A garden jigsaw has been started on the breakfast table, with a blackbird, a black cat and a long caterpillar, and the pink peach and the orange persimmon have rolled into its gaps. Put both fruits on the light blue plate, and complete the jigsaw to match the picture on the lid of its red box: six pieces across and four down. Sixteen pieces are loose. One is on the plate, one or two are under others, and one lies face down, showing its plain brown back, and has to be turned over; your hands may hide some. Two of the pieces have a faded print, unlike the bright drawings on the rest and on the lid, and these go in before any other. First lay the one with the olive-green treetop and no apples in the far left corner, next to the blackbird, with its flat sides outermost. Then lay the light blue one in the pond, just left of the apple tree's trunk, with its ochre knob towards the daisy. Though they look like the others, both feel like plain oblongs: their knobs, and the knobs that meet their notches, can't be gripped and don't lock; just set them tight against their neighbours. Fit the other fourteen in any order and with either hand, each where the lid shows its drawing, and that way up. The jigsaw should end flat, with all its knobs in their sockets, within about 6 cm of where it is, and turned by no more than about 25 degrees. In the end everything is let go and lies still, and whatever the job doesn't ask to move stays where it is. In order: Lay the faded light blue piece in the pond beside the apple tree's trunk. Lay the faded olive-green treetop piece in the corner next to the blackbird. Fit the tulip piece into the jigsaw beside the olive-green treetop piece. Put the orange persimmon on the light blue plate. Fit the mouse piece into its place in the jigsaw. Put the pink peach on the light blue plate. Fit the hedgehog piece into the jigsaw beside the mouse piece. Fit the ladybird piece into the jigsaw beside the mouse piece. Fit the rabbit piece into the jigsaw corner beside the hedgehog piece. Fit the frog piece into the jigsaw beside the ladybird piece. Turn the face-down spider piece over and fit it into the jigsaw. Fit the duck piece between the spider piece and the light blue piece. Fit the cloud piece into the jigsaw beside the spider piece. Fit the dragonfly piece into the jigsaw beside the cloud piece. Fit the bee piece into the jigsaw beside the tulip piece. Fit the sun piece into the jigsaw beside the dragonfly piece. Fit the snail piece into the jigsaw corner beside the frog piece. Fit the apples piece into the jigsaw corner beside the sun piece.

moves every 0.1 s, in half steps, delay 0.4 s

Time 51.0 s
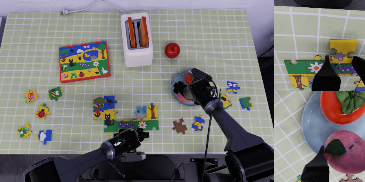C576 R559702299509598515586500449075 L497708253500599511400501495049

R499510497 L495508498
R499510497 L496504498
R499510497 L496502498
R498508499 L496502498
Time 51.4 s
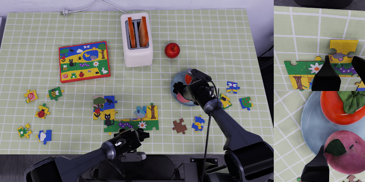C576 R559703300509598515586500449075 L497709253500599511400500495050

R498504499
hold
hold
hold
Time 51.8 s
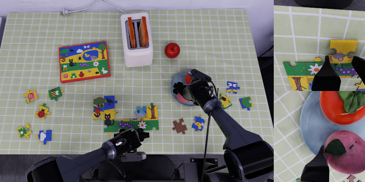C576 R559704299509598515586500449075 L497710253499599510400500494050

R500502500 L500500500500500500514
R500504500 L500500500500500500509
hold
hold
hold
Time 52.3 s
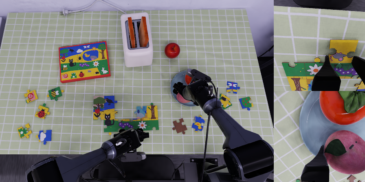C576 R559705299509599515586499449075 L496710253499599510400500494052

hold
hold
hold
R500502500498500499521 L495482502500496500510
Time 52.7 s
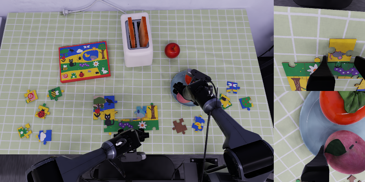C576 R559705299509598515586499448075 L496710253499599510400500494059

R500502500500500500521 L488466503500492500510
R500500500500500500514 L460462510499476497506
R499494502 L432464515498460495500
R499480497 L392476521496432494500
R498464495 L366488525495414491500
R495430491 L354492526494398489500
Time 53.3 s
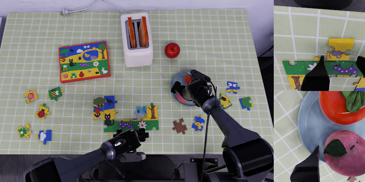C576 R559706299510599514586499449094 L495708253499599510400500492068

R492402488 L354494531497390488500
R497404488499504502500 L356494531498384486500
R502418490498508504500 L356494531499378487500
R524444491497526507500 L357494530499374487500
